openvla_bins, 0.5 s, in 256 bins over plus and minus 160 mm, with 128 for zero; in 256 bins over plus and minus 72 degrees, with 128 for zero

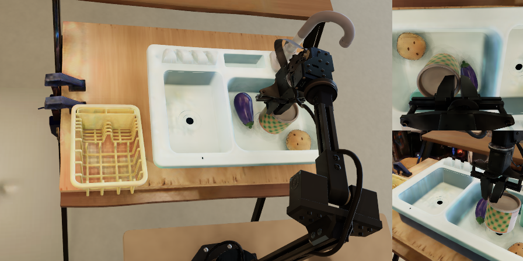R 152 -47 774, -26 41 87, -96 -2 -28, 9. Camera 757, 25 -38 -89

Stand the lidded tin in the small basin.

129 127 125 127 128 127 0
